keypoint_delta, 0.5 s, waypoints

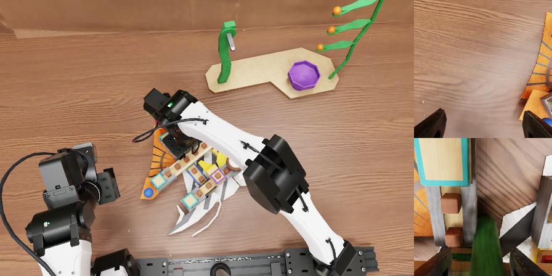R -61 833 277, 0 100 0, 75 0 66, 46. L -258 710 156, -11 87 48, 97 0 23, 61. Camera 888, 0 94 34, 100 0 0

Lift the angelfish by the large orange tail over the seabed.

R503499503507499507492499492 L500500500495500499504500501
